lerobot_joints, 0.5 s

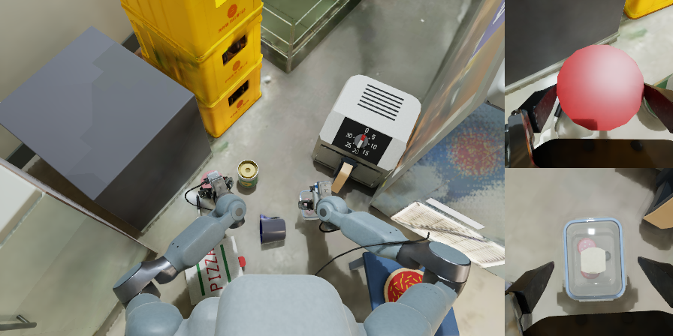R joints -25 48 -50 83 95 -25 39, 477 -198 84, 36 4 -93, 11 -99 0, 99. L joints 43 -66 20 -85 -75 10 -70, 530 208 151, 57 32 -76, 46 -89 -3, 92. Camera 74 31 1449, 37 2 -93, 2 -100 -1
{"right_j1.pos": -24.6, "right_j2.pos": 48.2, "right_j3.pos": -50.0, "right_j4.pos": 83.2, "right_j5.pos": 94.9, "right_j6.pos": -24.9, "right_j7.pos": 39.3, "right_grip.pos": 98, "left_j1.pos": 43.4, "left_j2.pos": -65.5, "left_j3.pos": 19.8, "left_j4.pos": -85.2, "left_j5.pos": -75.2, "left_j6.pos": 10.1, "left_j7.pos": -70.1, "left_grip.pos": 91}

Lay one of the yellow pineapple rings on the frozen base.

{"right_j1.pos": -20.2, "right_j2.pos": 49.6, "right_j3.pos": -52.5, "right_j4.pos": 86.0, "right_j5.pos": 88.9, "right_j6.pos": -24.5, "right_j7.pos": 37.5, "right_grip.pos": 66, "left_j1.pos": 43.4, "left_j2.pos": -65.5, "left_j3.pos": 19.8, "left_j4.pos": -85.2, "left_j5.pos": -75.2, "left_j6.pos": 10.1, "left_j7.pos": -70.1, "left_grip.pos": 81}
